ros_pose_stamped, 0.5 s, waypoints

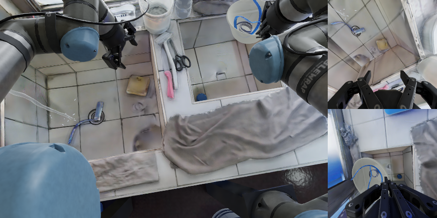R 538 -359 454, 19 -5 -98, -97 12 -19, 3. L 598 49 349, -10 -25 -96, 82 -57 6, 87. Camera 226 2 1048, 23 -5 -97, -19 -98 0
right_pose: {position: {x: 0.5383, y: -0.3585, z: 0.4544}, orientation: {x: -0.658, y: 0.747, z: -0.081, w: 0.056}}
right_gripper: {position: 0.0031}
left_pose: {position: {x: 0.5976, y: 0.0487, z: 0.3487}, orientation: {x: 0.881, y: 0.454, z: -0.104, w: 0.087}}
left_gripper: {position: 0.0875}

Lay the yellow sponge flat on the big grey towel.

right_pose: {position: {x: 0.5606, y: -0.5061, z: 0.4292}, orientation: {x: -0.375, y: 0.908, z: -0.177, w: 0.060}}
right_gripper: {position: 0.0002}
left_pose: {position: {x: 0.6022, y: 0.0504, z: 0.1873}, orientation: {x: 0.845, y: 0.514, z: -0.119, w: 0.089}}
left_gripper: {position: 0.0873}
